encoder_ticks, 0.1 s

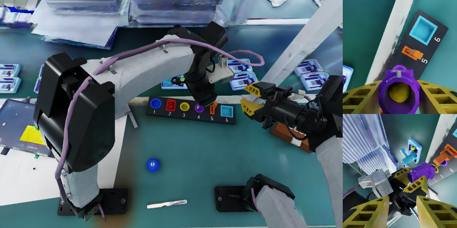R joints -28 55 34 -31 -57 68, 259 -211 180, 69 58 -43, -57 7 -82, 33. L joints -44 117 96 -53 12 21, 309 -110 104, 7 -34 -94, -92 -38 8, 38. Camera 22 2 590, 41 -1 -91, -2 -100 0
1732,2675,2437,1695,1402,2819,33,1550,3380,3146,1450,2182,2292,38

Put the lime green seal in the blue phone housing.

1732,2675,2437,1695,1402,2819,34,1550,3383,3105,1500,2179,2293,20
